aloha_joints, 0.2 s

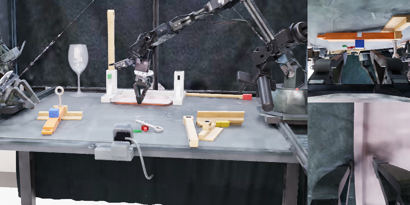R joints -23 35 -11 6 54 -24, 189 31 18, -1 19 -98, 100 -1 -1, 27. L joints -90 5 61 -114 -68 34, -167 284 70, 17 -85 -50, 98 13 11, 48. Camera -1398 -212 321, 97 12 -19, 12 -99 1
[-1.567, 0.083, 1.060, -1.986, -1.185, 0.591, 0.92, -0.397, 0.619, -0.185, 0.100, 0.944, -0.425, 0.51]

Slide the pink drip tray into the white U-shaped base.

[-1.567, 0.083, 1.060, -1.986, -1.185, 0.591, 0.91, -0.448, 0.650, -0.247, 0.098, 0.964, -0.460, 0.52]
